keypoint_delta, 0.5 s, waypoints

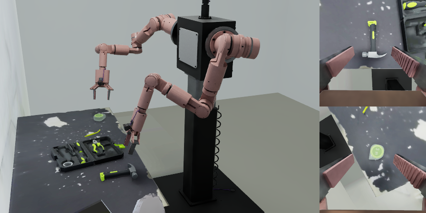R -366 725 2104, -4 94 -34, -99 1 15, 81. L -143 725 1421, -33 94 -11, -31 0 95, 81. Base. Camera 850, 0 34 94, 100 0 0

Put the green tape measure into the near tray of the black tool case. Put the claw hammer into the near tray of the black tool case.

R500500500500500500500500500 L500500500 B525502500
